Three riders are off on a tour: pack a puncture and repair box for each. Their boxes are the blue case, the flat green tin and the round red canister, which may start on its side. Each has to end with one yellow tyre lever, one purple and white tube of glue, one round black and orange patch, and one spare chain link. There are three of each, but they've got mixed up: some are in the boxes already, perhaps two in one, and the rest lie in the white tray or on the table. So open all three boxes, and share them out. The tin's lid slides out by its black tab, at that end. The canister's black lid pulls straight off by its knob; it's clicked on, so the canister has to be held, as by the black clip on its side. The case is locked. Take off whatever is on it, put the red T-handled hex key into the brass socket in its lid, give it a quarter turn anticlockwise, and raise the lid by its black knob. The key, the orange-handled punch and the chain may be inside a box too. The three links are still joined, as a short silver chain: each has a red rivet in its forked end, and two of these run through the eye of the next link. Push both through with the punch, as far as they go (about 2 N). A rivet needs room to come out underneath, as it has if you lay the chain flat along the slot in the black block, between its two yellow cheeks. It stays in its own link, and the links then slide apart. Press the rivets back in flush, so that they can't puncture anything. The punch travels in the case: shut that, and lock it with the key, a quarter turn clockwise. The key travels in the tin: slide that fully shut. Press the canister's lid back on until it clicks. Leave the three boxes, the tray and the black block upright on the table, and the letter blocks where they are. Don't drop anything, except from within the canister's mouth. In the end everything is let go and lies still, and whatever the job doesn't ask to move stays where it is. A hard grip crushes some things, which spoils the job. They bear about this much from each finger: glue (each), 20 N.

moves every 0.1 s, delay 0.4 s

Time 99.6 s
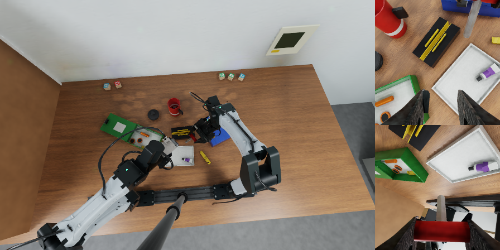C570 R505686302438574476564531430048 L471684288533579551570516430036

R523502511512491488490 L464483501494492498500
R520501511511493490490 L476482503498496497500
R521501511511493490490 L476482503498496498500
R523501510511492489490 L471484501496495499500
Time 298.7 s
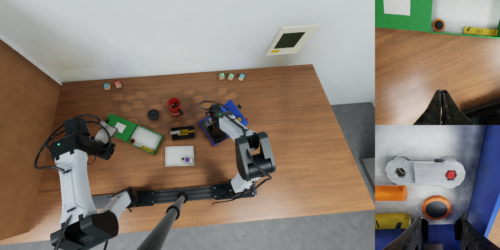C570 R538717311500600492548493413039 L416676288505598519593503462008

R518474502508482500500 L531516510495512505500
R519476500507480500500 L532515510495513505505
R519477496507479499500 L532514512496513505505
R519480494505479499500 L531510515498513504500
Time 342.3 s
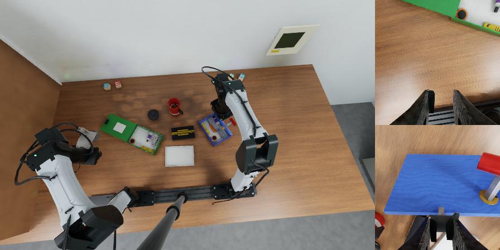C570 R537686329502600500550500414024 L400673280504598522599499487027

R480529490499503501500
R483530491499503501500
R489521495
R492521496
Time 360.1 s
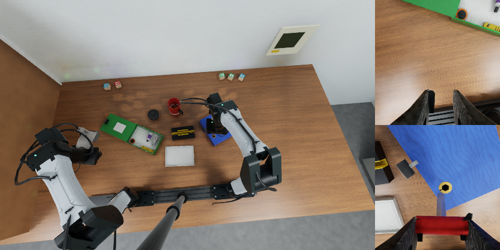C570 R530692313500600499600500499048 L400673280504598522599499487027

R457491506506485507490
R448490506507483508490
R461489504505487506490
R461489503505487506490
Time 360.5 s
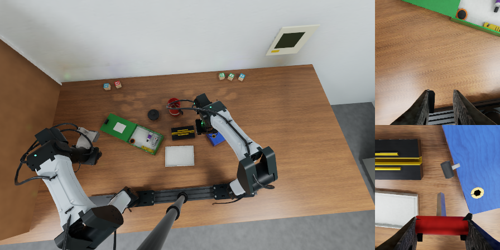C570 R519693313495600501599505511048 L400673280504598522599499487027

R457490505506485507490
R448490505507482508490
R461490502506486506490
R460489502506486506490
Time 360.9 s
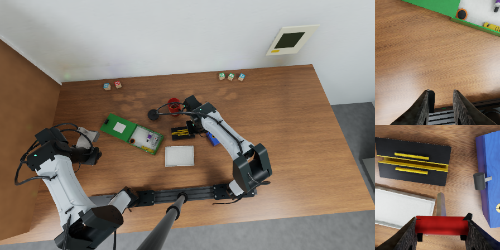C570 R507693314491599504597508524048 L400673280504598522599499487027

R456489503507486506490
R447490504508483507490
R461490501506486506490
R461489501506486506490
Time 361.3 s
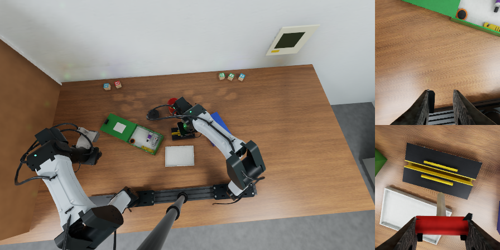C570 R497694314486599506593511535048 L400673280504598522599499487027

R456487502507485506490
R446488502508483507490
R460489500506486505490
R461489500507486505490
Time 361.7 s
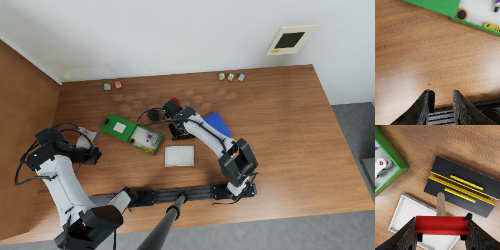C570 R485695315481598509587512547048 L400673280504598522599499487027

R456488502508485506490
R447487502510483507490
R445488500510482506490
R446489500510482505490
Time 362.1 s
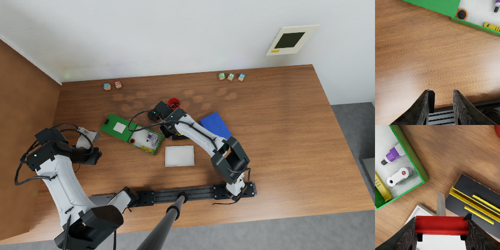C570 R474696315477597511581513557048 L400673280504598522599499487027

R446488501511482505490
R461488500508487504490
R462487500509487504490
R457486502510486505490
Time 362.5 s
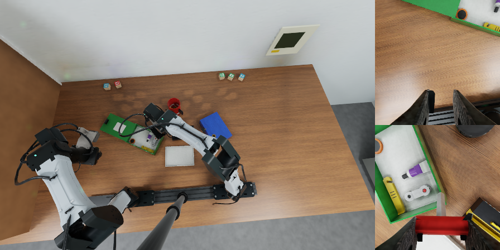C570 R458697316470594514570512570048 L400673280504598522599499487027

R448487502512484505490
R461488499509487504490
R464488498509487503490
R465486501510488504490
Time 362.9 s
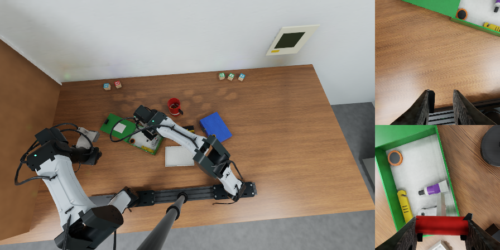C570 R447697316465592516561510578048 L400673280504598522599499487027

R463486500510488504490
R466488497509489503490
R470488497509490503490
R478487498507492502490
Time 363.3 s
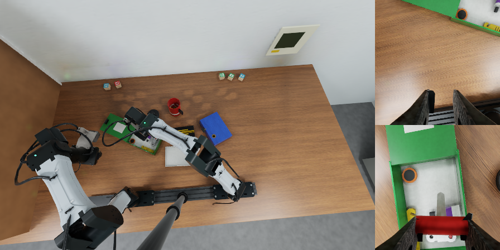C570 R436698317460590517552507585048 L400673280504598522599499487027

R484490498506494502490
R487492498505495502490
R488495497505496502490
R489498496504496501490
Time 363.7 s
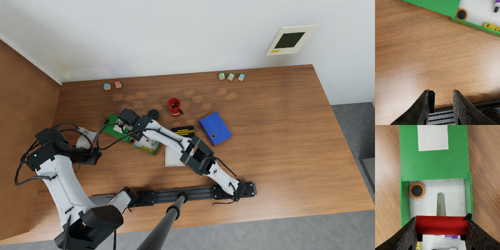C570 R429699316457588518545503589048 L400673280504598522599499487027

R490502495503496500490
R491505494503496500490
R491503494503496500490
R493500493503496499490
